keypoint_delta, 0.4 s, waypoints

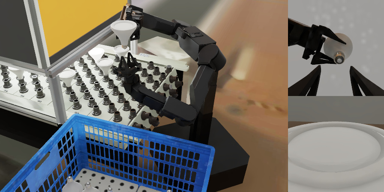R -93 585 1343, -27 11 -96, -96 -1 27, 67. L -88 688 1350, -16 -98 12, -59 0 -81, 50. Camera 1156, 0 56 83, 100 0 0

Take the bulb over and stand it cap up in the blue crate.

R499500500496499501505499499 L500499500504500502498500495
